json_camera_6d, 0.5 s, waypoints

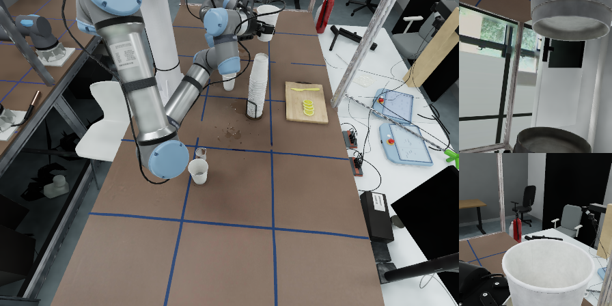R 136 -514 939, 59 -37 72, 77 53 -36, 87. L 156 -501 980, 50 71 -51, 86 -32 40, 70. Camera 1010, 2 -57 -82
{"right": {"position": [0.136, -0.514, 0.939], "rotation": [0.247, -0.765, -0.594, 0.768, 0.529, -0.362], "gripper": 0.087}, "left": {"position": [0.156, -0.501, 0.980], "rotation": [-0.117, 0.632, 0.766, 0.861, -0.320, 0.396], "gripper": 0.070}}

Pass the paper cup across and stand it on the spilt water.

{"right": {"position": [0.153, -0.533, 0.954], "rotation": [0.244, -0.769, -0.591, 0.768, 0.525, -0.366], "gripper": 0.088}, "left": {"position": [0.156, -0.501, 0.980], "rotation": [-0.118, 0.631, 0.766, 0.861, -0.320, 0.396], "gripper": 0.069}}
